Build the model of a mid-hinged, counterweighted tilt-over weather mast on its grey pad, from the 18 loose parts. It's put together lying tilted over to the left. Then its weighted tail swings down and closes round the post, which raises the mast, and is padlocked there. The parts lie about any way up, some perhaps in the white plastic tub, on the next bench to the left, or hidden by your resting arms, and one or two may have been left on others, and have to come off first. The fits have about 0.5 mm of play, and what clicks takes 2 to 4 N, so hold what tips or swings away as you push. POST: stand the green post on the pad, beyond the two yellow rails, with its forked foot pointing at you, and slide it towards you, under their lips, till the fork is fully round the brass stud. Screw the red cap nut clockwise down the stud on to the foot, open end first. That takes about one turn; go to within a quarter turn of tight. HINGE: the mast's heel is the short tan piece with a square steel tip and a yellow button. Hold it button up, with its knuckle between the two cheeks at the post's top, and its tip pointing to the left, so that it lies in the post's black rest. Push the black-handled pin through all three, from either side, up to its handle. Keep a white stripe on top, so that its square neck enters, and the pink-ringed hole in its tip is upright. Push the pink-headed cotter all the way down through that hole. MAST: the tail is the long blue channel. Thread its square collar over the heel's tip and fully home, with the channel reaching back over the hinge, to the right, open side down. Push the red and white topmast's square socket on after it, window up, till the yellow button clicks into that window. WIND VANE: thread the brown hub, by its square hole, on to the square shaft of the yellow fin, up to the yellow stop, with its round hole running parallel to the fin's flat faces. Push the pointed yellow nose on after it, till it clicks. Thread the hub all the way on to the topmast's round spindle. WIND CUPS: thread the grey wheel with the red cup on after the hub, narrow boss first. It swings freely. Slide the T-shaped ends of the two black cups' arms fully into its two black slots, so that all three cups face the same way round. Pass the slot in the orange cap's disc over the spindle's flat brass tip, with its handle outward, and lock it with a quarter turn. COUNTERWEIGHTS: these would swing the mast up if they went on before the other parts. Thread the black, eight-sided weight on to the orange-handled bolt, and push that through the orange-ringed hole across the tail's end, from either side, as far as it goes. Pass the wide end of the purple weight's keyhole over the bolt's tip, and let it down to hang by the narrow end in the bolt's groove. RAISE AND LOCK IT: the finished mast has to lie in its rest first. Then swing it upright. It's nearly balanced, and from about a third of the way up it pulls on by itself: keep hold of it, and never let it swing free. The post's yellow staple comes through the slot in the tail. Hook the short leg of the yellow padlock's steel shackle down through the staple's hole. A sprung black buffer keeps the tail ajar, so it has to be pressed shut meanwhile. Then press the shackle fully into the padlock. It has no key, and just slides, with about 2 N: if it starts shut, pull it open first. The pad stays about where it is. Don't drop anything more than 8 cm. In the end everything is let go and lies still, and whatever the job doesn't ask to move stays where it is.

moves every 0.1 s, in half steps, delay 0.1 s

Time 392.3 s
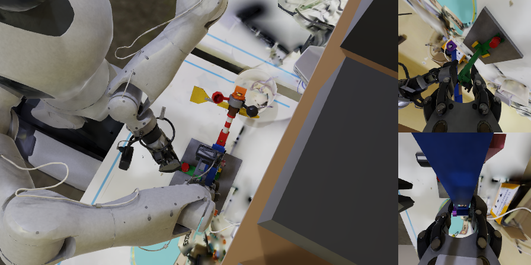C573 R506761290516591537592500461038e432657255 L484758303545572448500559581027e504675384

R502520508530502489500
R501518511531502486500
R502518513531500486500
R504518512530500489500
R505516513530502489500
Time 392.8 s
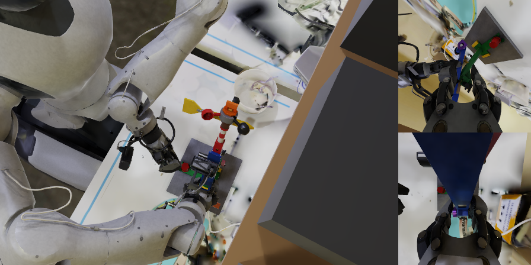C573 R507765293526575561592499461038e428669249 L484758303545572448500559581027e504675384

R504514512529502490500
R501510506519502493500
R503508505515500495500
R504506507517500494500e508522507
R503504505510500497500e510508506
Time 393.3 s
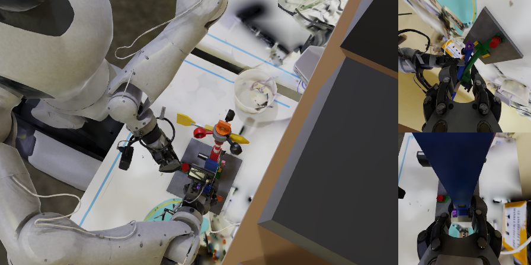C573 R508768296532559574592500461038e427679249 L484758303545572448500559581027e504675384

R503504505507500496500
R504502507511500495500
R504504507512500494500
R505504509512500494500
R503502505507500496500
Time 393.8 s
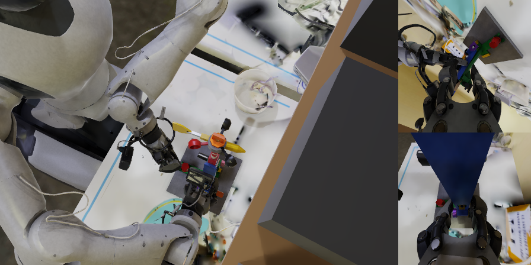C573 R509769297534550579592500461038e428683250 L484758303545572448500559581027e504675384

hold
hold
hold
hold
R501500502500500500514
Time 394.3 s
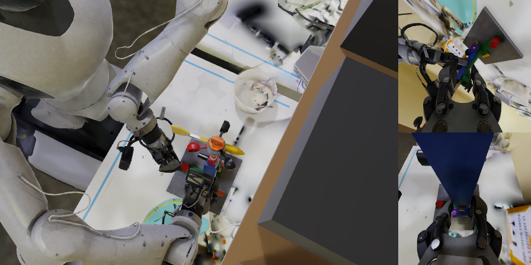C573 R509769298535548580592500460038e429685251 L484758303545572448500559581027e504675384

R501500502500500500513
R500500500500500500508
hold
hold
hold
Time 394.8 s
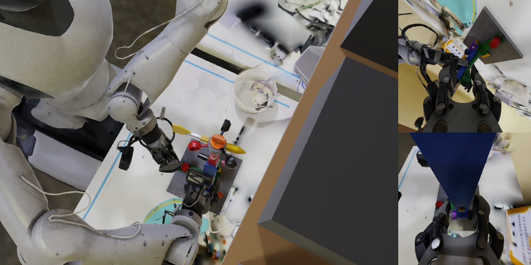C573 R509769298535548581592500461050e428685250 L484758303545572448500559581027e504675384

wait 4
R490486476
R479474454
R474472435496504504480
R470480432489506510480
R478486453492504506487
R477496458486508512500e488456490
